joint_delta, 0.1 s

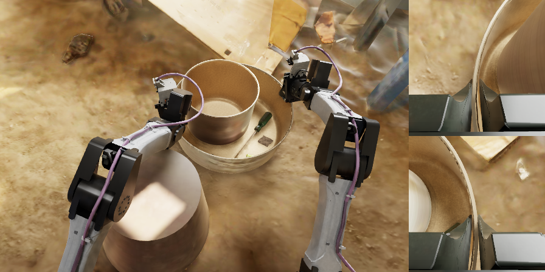R joints -18 144 116 -7 -22 -16, 636 -409 136, 84 12 -53, 15 -99 1, 9. L joints -30 143 106 0 -27 -27, 579 3 108, 85 4 -53, 12 -99 12, 8. Camera 1 23 829, 55 -14 -82, -14 -99 7

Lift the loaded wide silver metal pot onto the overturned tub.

R500461553431501498491 L500446543431505496492
